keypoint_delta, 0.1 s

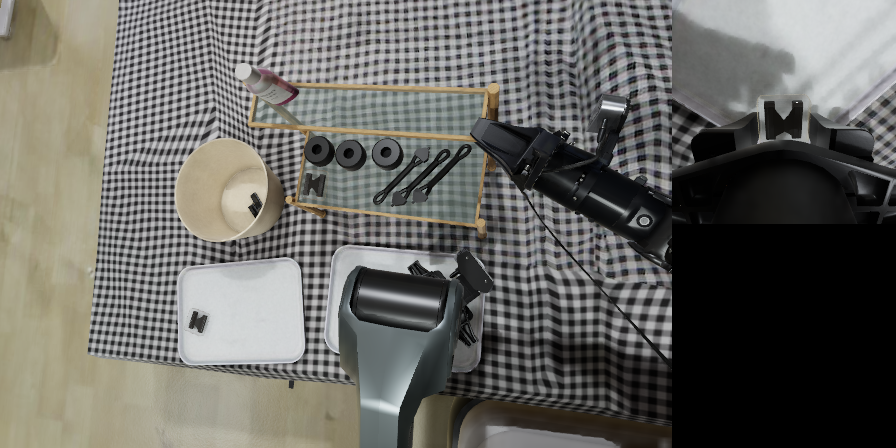R 3 565 188, -82 1 58, -1 -100 0, 9. L -63 874 -19, 3 99 12, -58 -8 81, 48. Camera 931, -30 95 13, 95 30 0

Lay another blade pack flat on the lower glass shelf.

R499501499499491499499509499 L465465507496502484495499517
